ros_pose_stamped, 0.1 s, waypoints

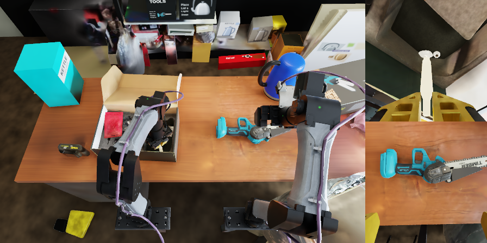R 276 -256 304, 45 1 -89, -2 -100 -2, 93. L 263 148 129, -10 0 -100, 58 -81 -6, 6. Camera -83 35 923, 49 2 -87, 0 -100 -2
right_pose: {position: {x: 0.2755, y: -0.2562, z: 0.3045}, orientation: {x: -0.973, y: 0.012, z: -0.231, w: 0.006}}
right_gripper: {position: 0.0930}
left_pose: {position: {x: 0.2631, y: 0.1481, z: 0.1295}, orientation: {x: -0.951, y: -0.307, z: 0.046, w: 0.015}}
left_gripper: {position: 0.0060}

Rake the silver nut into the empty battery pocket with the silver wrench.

right_pose: {position: {x: 0.2755, y: -0.2562, z: 0.3047}, orientation: {x: -0.973, y: 0.013, z: -0.231, w: 0.006}}
left_pose: {position: {x: 0.2725, y: 0.1425, z: 0.1336}, orientation: {x: -0.951, y: -0.306, z: 0.032, w: -0.006}}
left_gripper: {position: 0.0000}
